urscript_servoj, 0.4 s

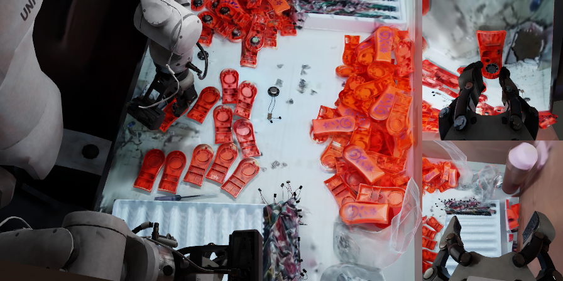R joints -88 -74 92 -126 -73 2 64, 460 -254 212, 81 11 -58, 13 -99 0, 120. L joints 35 -44 1 -112 61 -44 -63, 254 171 22, 0 0 -100, -88 48 0, 27. Camera 434 -432 953, -9 49 -87, 98 17 0
servoj([-1.5403, -1.2841, 1.6006, -2.2037, -1.2756, 0.0333, 1.1176]) # right
rq_move(0) # right
servoj([0.6094, -0.7625, 0.0103, -1.9528, 1.0608, -0.7669, -1.1026]) # left
rq_move(197) # left

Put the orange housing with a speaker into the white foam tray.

servoj([0.6057, -0.7562, 0.0086, -1.9651, 1.0512, -0.7679, -1.1116]) # left
rq_move(201) # left
